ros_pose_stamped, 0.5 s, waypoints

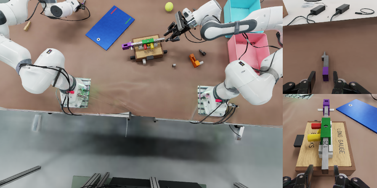R 380 -138 139, -15 69 -70, 97 23 1, 41. L 722 572 33, 79 -9 -61, -14 -99 -4, 36. Camera -246 9 1035, 22 1 -98, 6 -100 0
right_pose: {position: {x: 0.3799, y: -0.1378, z: 0.1387}, orientation: {x: -0.572, y: -0.725, z: -0.243, w: 0.298}}
right_gripper: {position: 0.0408}
left_pose: {position: {x: 0.7215, y: 0.5719, z: 0.0328}, orientation: {x: 0.894, y: -0.072, z: 0.441, w: 0.015}}
left_gripper: {position: 0.0355}

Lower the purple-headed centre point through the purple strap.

right_pose: {position: {x: 0.3800, y: -0.1378, z: 0.1386}, orientation: {x: -0.572, y: -0.725, z: -0.242, w: 0.297}}
right_gripper: {position: 0.0401}
left_pose: {position: {x: 0.7264, y: 0.5697, z: 0.0222}, orientation: {x: 0.898, y: -0.069, z: 0.434, w: 0.032}}
left_gripper: {position: 0.0362}
